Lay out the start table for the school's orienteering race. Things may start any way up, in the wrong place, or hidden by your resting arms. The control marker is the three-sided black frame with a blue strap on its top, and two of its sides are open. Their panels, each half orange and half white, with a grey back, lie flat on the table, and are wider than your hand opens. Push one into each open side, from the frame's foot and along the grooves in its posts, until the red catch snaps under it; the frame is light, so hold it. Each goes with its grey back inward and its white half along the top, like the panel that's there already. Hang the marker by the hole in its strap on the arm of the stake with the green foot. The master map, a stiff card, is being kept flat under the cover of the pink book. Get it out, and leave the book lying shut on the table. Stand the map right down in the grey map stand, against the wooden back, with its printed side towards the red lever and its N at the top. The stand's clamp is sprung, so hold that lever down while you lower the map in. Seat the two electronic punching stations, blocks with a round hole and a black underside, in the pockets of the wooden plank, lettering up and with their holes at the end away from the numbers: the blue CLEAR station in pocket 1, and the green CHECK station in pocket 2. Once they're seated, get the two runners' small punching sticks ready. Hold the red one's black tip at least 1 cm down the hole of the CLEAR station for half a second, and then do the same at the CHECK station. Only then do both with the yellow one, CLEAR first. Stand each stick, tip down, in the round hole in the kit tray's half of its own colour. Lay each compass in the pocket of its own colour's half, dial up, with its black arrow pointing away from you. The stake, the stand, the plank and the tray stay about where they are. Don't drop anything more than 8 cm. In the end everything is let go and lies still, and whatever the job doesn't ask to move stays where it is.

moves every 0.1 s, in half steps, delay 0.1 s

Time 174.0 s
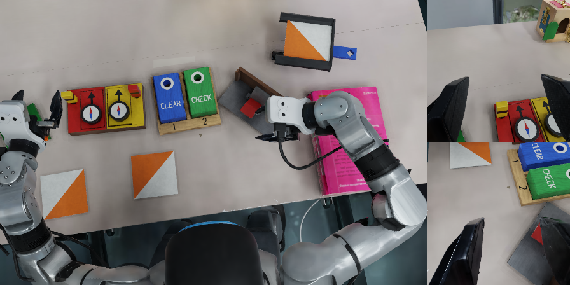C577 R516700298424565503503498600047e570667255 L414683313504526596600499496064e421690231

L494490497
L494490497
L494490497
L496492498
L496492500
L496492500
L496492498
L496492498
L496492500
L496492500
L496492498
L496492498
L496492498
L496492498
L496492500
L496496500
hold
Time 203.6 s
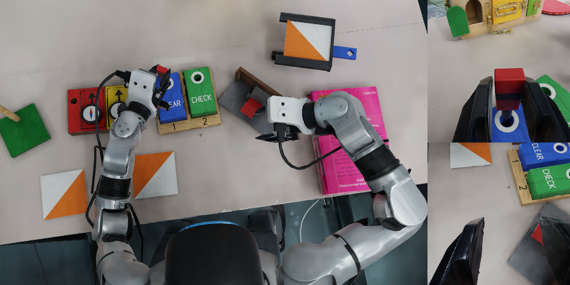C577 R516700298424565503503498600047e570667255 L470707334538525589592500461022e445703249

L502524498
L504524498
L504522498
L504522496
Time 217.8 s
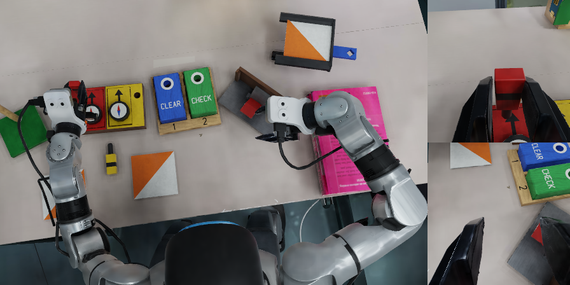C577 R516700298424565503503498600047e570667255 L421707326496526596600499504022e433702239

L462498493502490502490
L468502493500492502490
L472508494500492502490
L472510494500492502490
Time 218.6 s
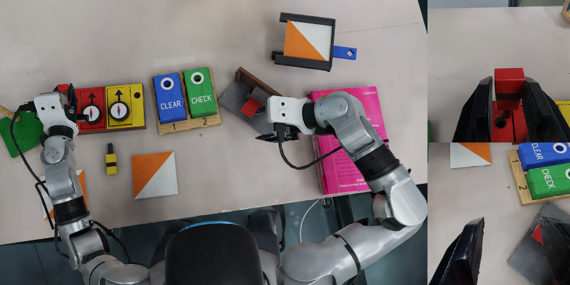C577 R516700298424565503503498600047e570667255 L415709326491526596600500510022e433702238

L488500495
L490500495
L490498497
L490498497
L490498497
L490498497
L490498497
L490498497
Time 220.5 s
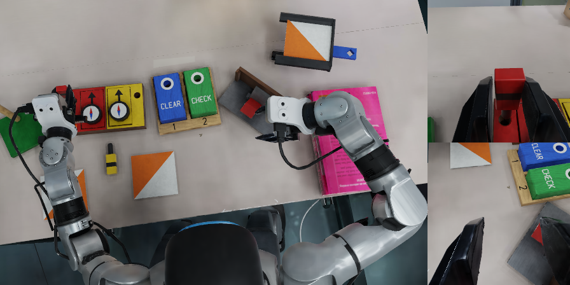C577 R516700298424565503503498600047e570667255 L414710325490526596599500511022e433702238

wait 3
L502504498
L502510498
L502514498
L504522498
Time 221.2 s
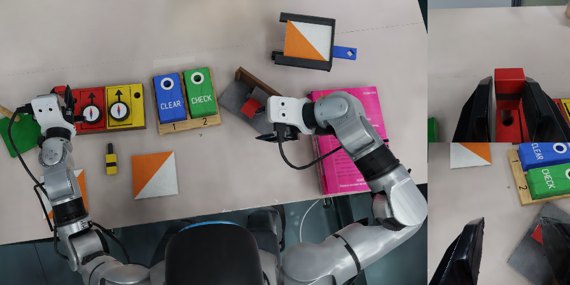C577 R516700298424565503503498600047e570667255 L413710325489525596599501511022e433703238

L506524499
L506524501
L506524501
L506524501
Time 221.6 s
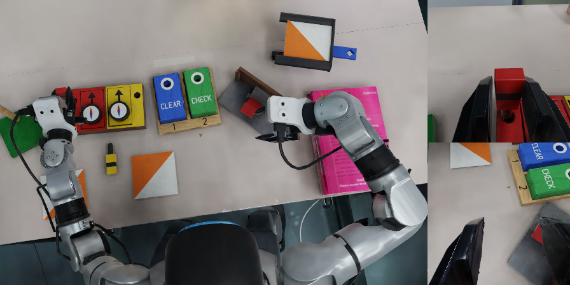C577 R516700298424565503503498600047e570667255 L413713325489525596599500511022e434703238

L508522501
L506526501
L506526499
L504524498
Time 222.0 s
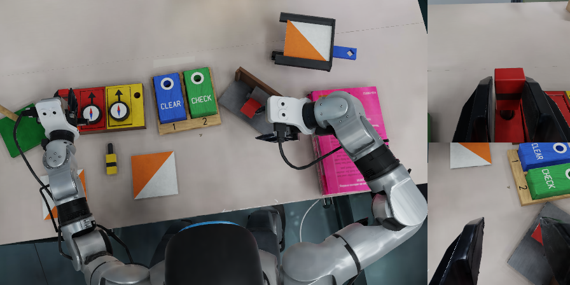C577 R516700298424565503503498600047e570667255 L413715325490525596599500511022e434704238

L506522501
L504522500
L504516500
L506510501
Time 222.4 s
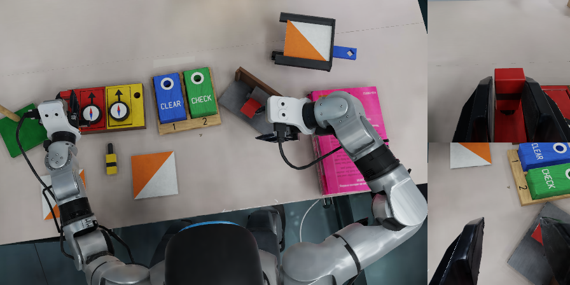C577 R516700298424565503503498600047e570667255 L413718325490525596599500510022e435704238

L506508501
L506508501
L504508500
L506508501
L506508499
L504508498
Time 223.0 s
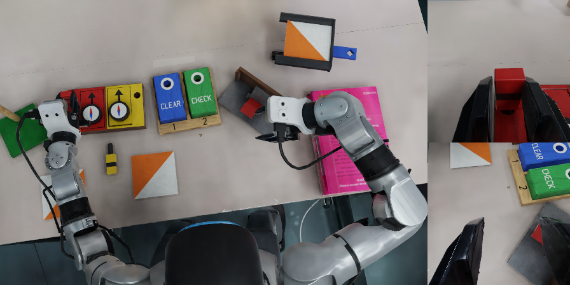C577 R516700298424565503503498600047e570667255 L413718325490525596599500510022e435704238

L506506501
L506506501
L506508501
L506508499
L504506500
L506506501
L504508498
L504508498
L506508501
L506508501
L506508501
L506506501
L504508500
L504506498
L506506501
L506504501
L504504500
L504504500498500500525
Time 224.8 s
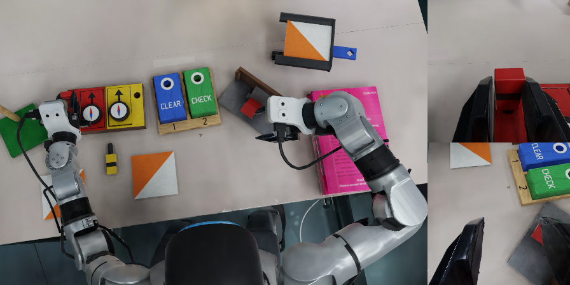C577 R516700298424565503503498600047e570667255 L413718325490525596599500511022e435704238

L504504500498500498525
L506504501498500498518
L506502501
L506500501
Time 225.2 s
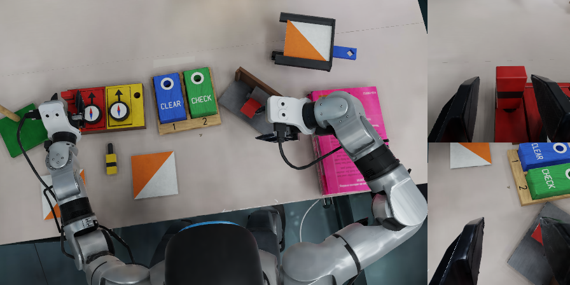C577 R516700298424565503503498600047e570667255 L413718325489525596599500511046e435704238

L506502501
L506502501
L506504501
L506504501
L506480482500502500500
L505458464
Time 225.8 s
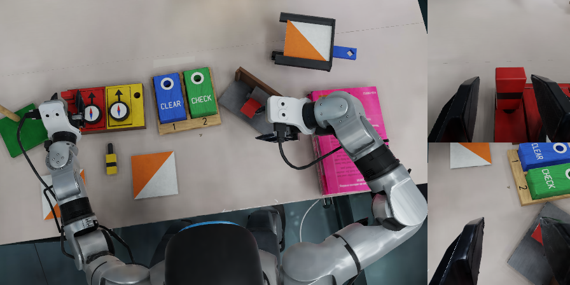C577 R516700298424565503503498600047e570667255 L413718324489526596599501511046e434704236

L512452455501516514500
L518458455500528526500
L525482462497540538500
L529490468496546546500
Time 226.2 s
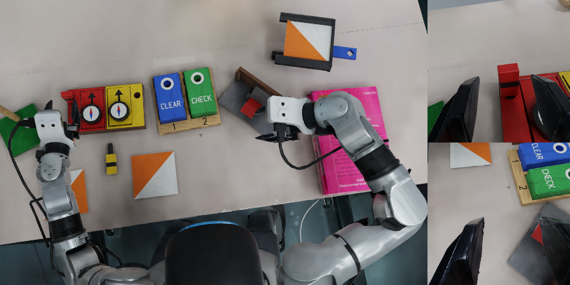C577 R516700298424565503503498600047e570667255 L415711316498526597599514498046e430702229

L528500472496550550500
L525508470494550552500
L523512468492550551500
L521514466492550551500
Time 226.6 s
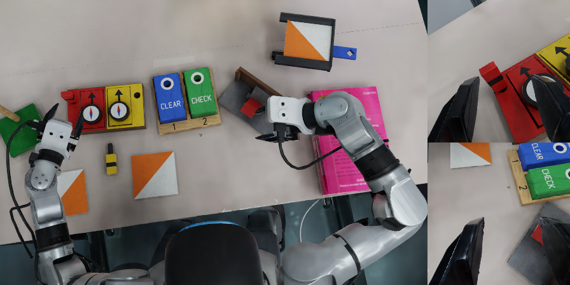C577 R516700298424565503503498600047e570667255 L420711312519531593585543468046e425698225

L519514466492550551500
L517514465492550551500
L517512465492548551500
L517510467494548550500
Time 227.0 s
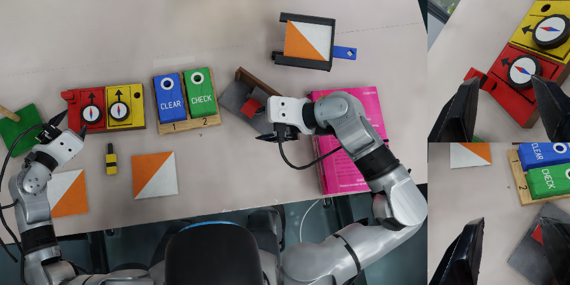C577 R516700298424565503503498600047e570667255 L423712306535544582553563443046e422692225

L517510467494548550500
L515510467494548552500
L513510465492548551500
L513510465492548551500
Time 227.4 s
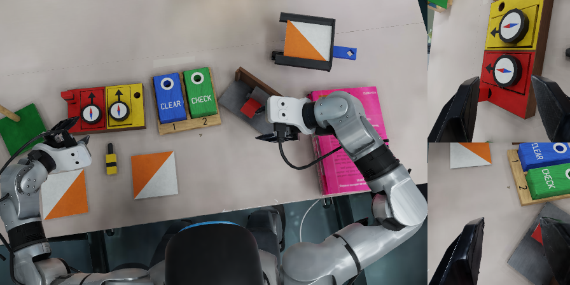C577 R516700298424565503503498600047e570667255 L427714301542559568511571431046e419687227

L511510465492548549500
L511510465492548549500
L511510465492548551500
L511510465494548552500
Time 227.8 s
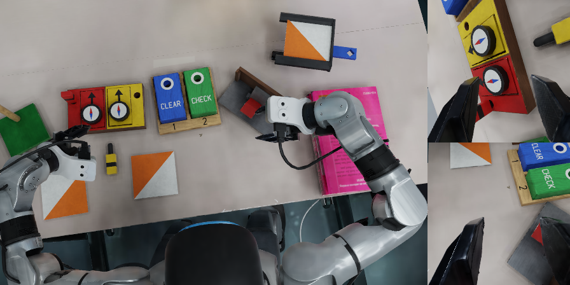C577 R516700298424565503503498600047e570667255 L430715295539577551463564432046e418682229

L513510465494548552500
L513508467494548550500
L513506469494548552500
L513508469492548551500
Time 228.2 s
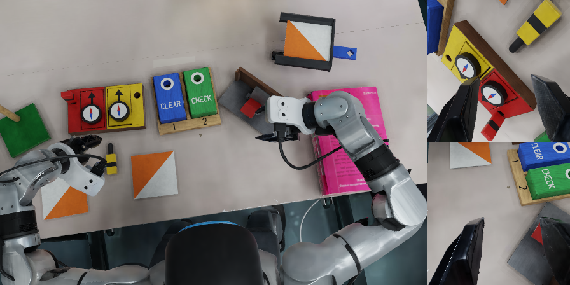C577 R516700298424565503503498600047e570667255 L433716290529587539430547446046e417679231

L511508469492546549500
L509506469492544547500
L509506471494540546500
L508506473494538542500
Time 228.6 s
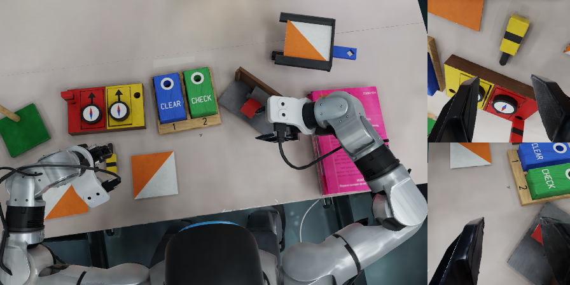C577 R516700298424565503503498600047e570667255 L436717285511595530407520469046e417676233

L508508479495532536500
L506508482495528532500
L503522490496516520500
L502536498497508508500e504510504
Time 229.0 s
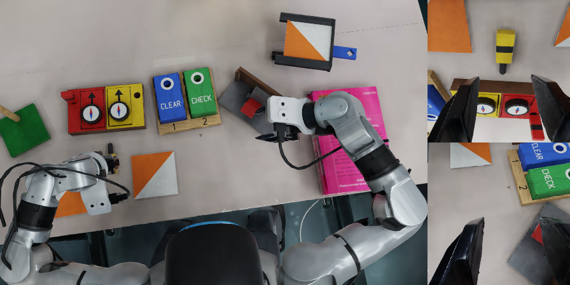C577 R516700298424565503503498600047e570667255 L437718282498596527401501488046e418676234

L498530502e502506502
L496514502
L496502504
L496500502
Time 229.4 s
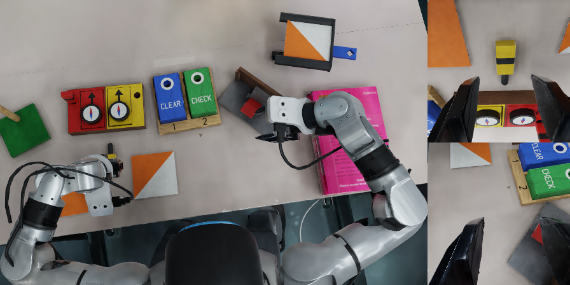C577 R516700298424565503503498600047e570667255 L437722281497596526401499490046e418677235

L496500504
L496498504
L496500502
L498500502
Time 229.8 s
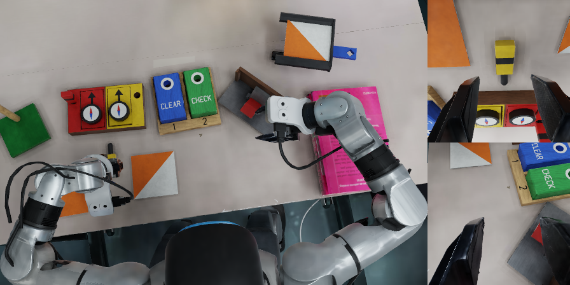C577 R516700298424565503503498600047e570667255 L437722281497596526401499490046e418677235

hold
hold
hold
hold
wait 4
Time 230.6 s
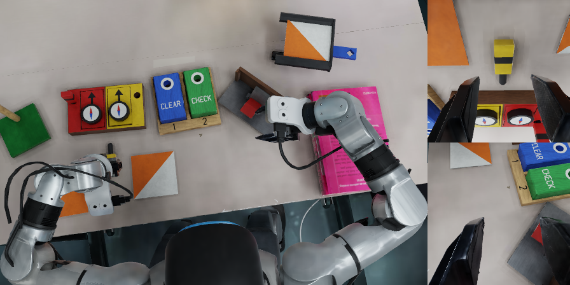C577 R516700298424565503503498600047e570667255 L437722282496596526401500488046e418677235

hold
L502518502
L502532504500502500500
L499530506
L495524508
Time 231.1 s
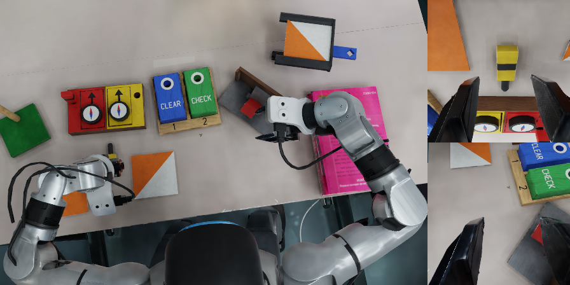C577 R516700298424565503503498600047e570667255 L437726282498597526401501488046e419679235

L497524506
L500524504
L498520504
L498514504
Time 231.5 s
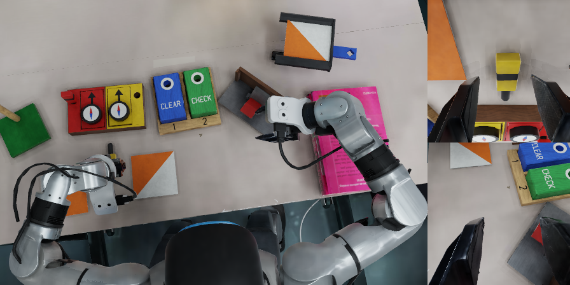C577 R516700298424565503503498600047e570667255 L437729283497596526401500488046e419682235

L498514504
L500514502
L500516504
L500512502
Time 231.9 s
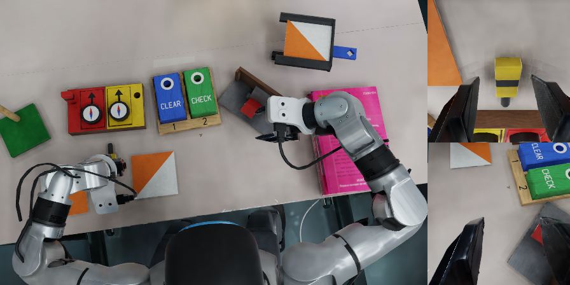C577 R516700298424565503503498600047e570667255 L437732283497596526401500488046e420683235

L500508502
hold
hold
hold
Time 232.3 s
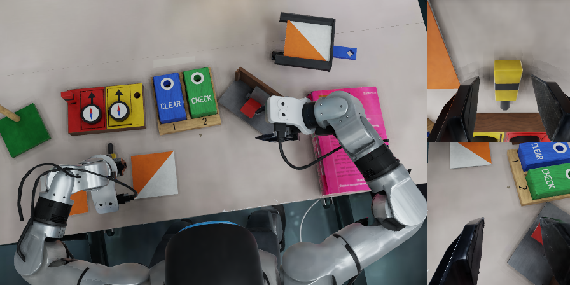C577 R516700298424565503503498600047e570667255 L437732284497596527401500488046e420684236

hold
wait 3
L502502498498502500464
L500502498498502500464
L502502496498502498477
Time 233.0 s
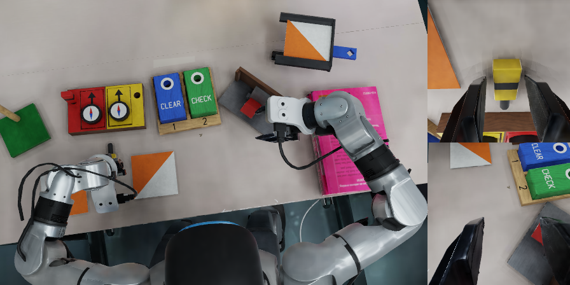C577 R516700298424565503503498600047e570667255 L437732284496596527401499488022e420684236

L502502496500502498488
L502502496500502500488
L502502496500500500488
L500502496
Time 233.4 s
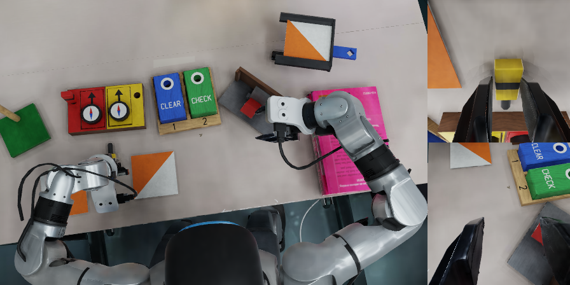C577 R516700298424565503503498600047e570667255 L437732284497596527401500489022e420684236

hold
L500502496
L500502496
L500472498
L498444500500498500490
L507428513497484484490
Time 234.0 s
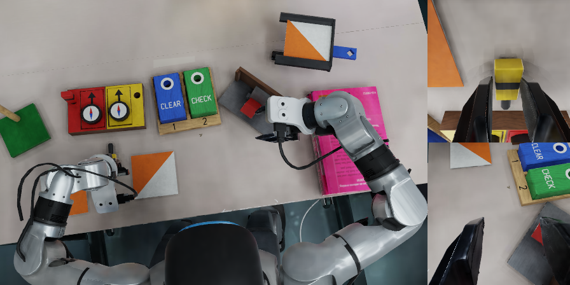C577 R516700298424565503503498600047e570667255 L437727284497596527401501488022e420682237

L518434522495470469490
L527448530492456453490
L527456534490450449490
L529460539491448445490
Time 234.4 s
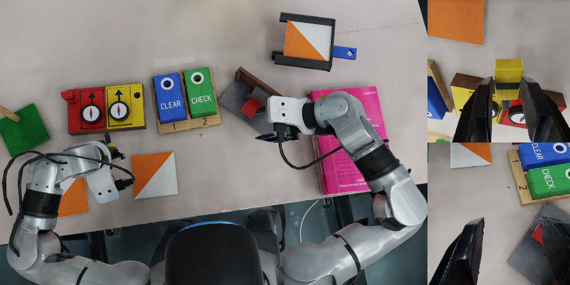C577 R516700298424565503503498600047e570667255 L440719289512596525408520468022e420678239

L534460543493448445490
L532462543493448445490
L532460545493446445490
L530460549493446445490e503496508
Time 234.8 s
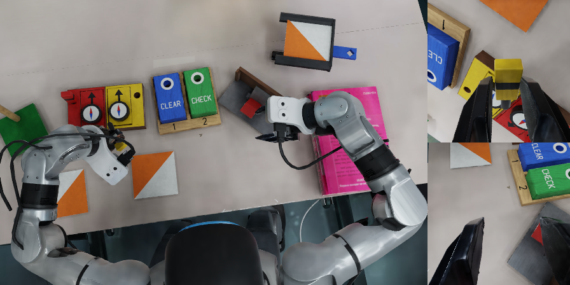C577 R516700298424565503503498600047e570667255 L446714296534590526432543440022e421679242

L530458551495446443490e501496506
L530464549495448443490
L528468547493448445490
L532468547495448445490
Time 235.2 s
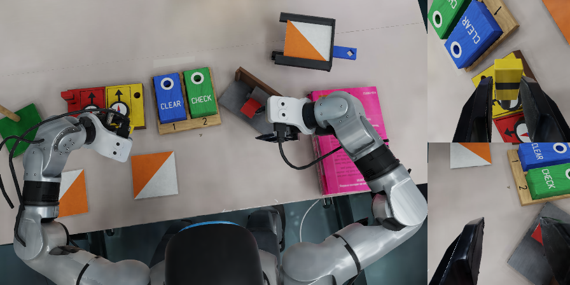C577 R516700298424565503503498600047e570667255 L451710304551578536471555422022e422680243

L532466549495448445490
L530468549495448445490
L528468551495448443490
L526472548495448445490
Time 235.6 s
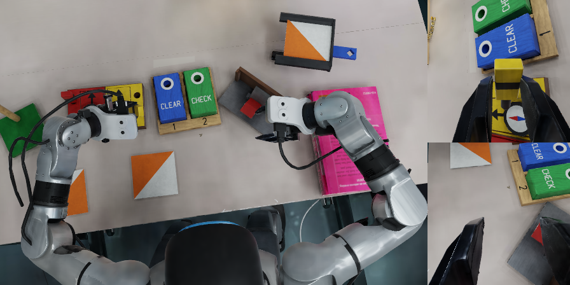C577 R516700298424565503503498600047e570667255 L457707312560562551515554417022e423684243

L528474549495448445490
L528476549497448446490
L526478546497448446490
L522480546495450447490
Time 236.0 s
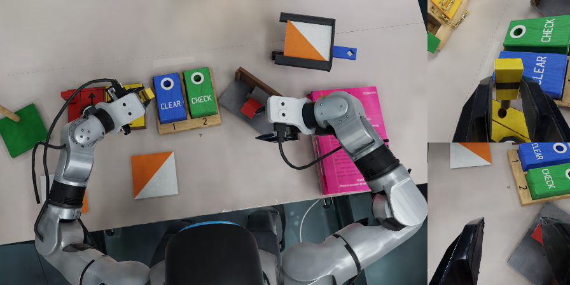C577 R516700298424565503503498600047e570667255 L463705320558544568556538427022e428691244

L522482544494452449490
L519486540496454453490
L515488537498458458490
L515490531497464464490
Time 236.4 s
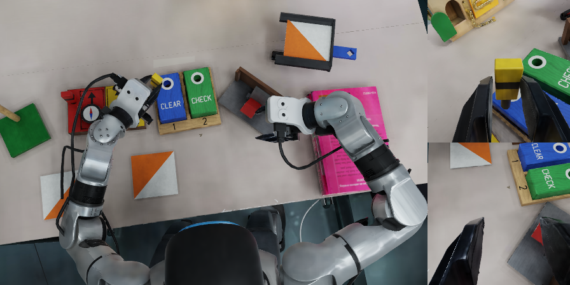C577 R516700298424565503503498600047e570667255 L467705328547532582583515446022e435698247

L514490529499470468490
L504504520498478480490
L505514514501486488490
L503508506503494494490
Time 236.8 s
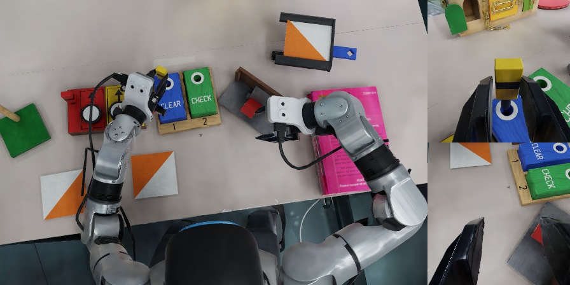C577 R516700298424565503503498600047e570667255 L468708331538529588592500460022e441702248

L504496504
L506488503
L506488501
L508486501506504501490
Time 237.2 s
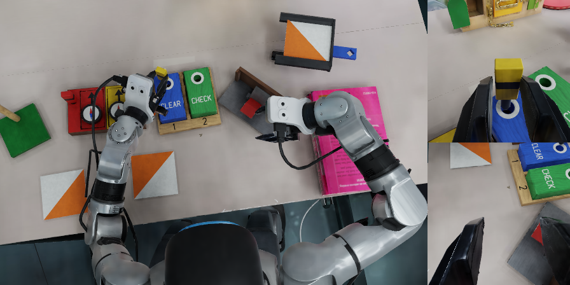C577 R516700298424565503503498600047e570667255 L468709332537528588592499461022e442703247

L508486501506504501490
L508486501
L508488501
L508486501
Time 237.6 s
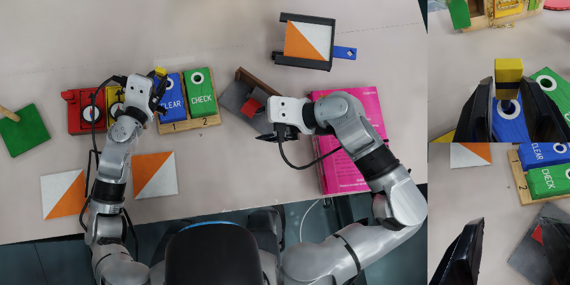C577 R516700298424565503503498600047e570667255 L468709332537528589592499462022e442703247

L508488501
L508486499
L508486499
L508486499
L508486501
L508486501
L506488501
L506488501
L506488501
L506488501
L506488501
L506490501
L504492500
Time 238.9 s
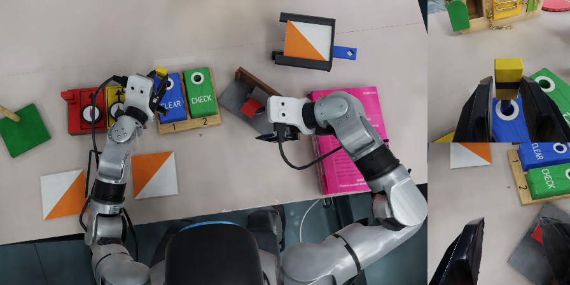C577 R516700298424565503503498600047e570667255 L469708332538527589592499461022e442703247

L502494500
L502496502
hold
hold
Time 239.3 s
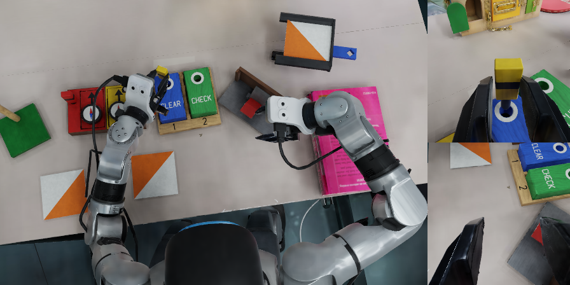C577 R516700298424565503503498600047e570667255 L469707332538526589592500460022e442703247

hold
hold
L500506498498500502490
L500510498
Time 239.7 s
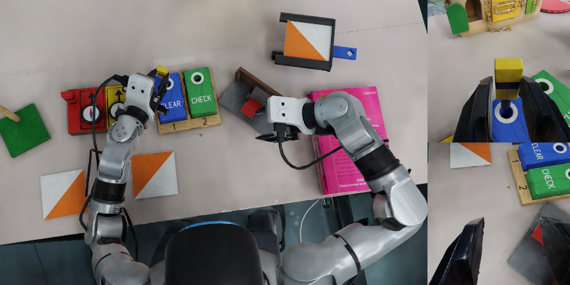C577 R516700298424565503503498600047e570667255 L469707332538526589592500460022e442703248

L500514498
L500518498496498500490
L500520498
L500520498
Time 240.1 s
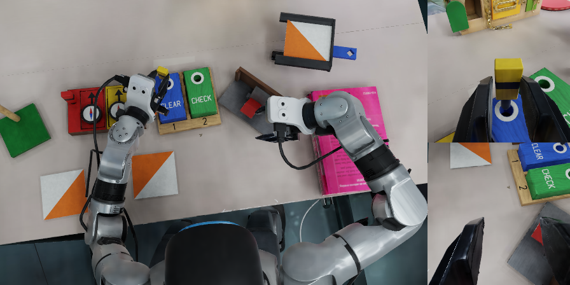C577 R516700298424565503503498600047e570667255 L469709332538527588592500460022e442703247

L500520498
L500520498
L502520498
L502520498
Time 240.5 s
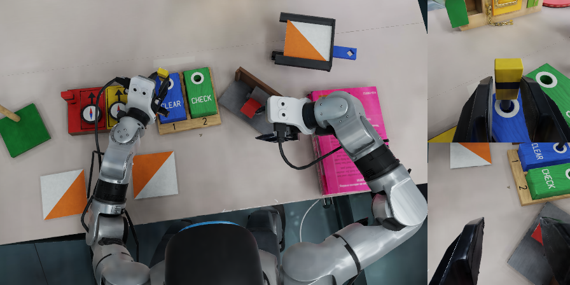C577 R516700298424565503503498600047e570667255 L469711332538527589592500461022e442704247

L502520498
L502522498
L502520498
L502518498
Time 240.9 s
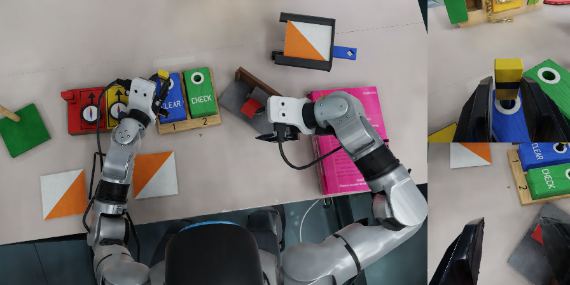C577 R516700298424565503503498600047e570667255 L469714332538527589592500461022e443704246

L502512496
L502508496
L502506496
L502506498
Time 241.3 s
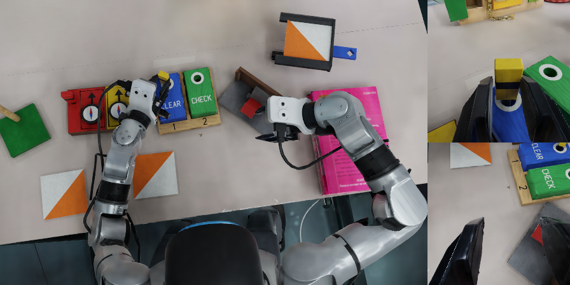C577 R516700298424565503503498600047e570667255 L469715332537527589592500461022e443705246

L504504498
L502506498
L502506496
L502504496
L504504496
L504504498
L502504498
L502506498
L502504498
L502504498
L504504498
L504504498
L504504498
L502504498
L502504498
hold
hold
L502502498
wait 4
L500478500
L498454502
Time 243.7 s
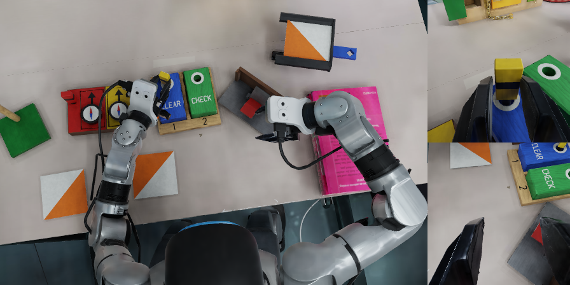C577 R516700298424565503503498600047e570667255 L470715332538528588592500460022e443704247

L509438507
L525432510
L545458512
L555480513
